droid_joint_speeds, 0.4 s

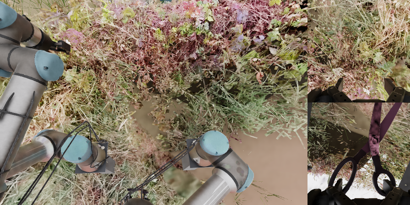R joints 213 -11 73 -49 -140 -184, -164 68 516, 98 -9 16, 13 95 -27, 88. L joints 73 -125 111 -102 -81 -15, 378 378 1091, 47 2 -88, -2 100 2, 88. Camera -190 -21 1624, 49 -3 -87, -5 -100 1

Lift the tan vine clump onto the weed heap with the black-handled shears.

[0.03, 0.09, -0.12, 0.02, 0.03, -0.01, 0.00, 0.00, 0.00, 0.00, 0.00, 0.00, 0.00, 0.00]
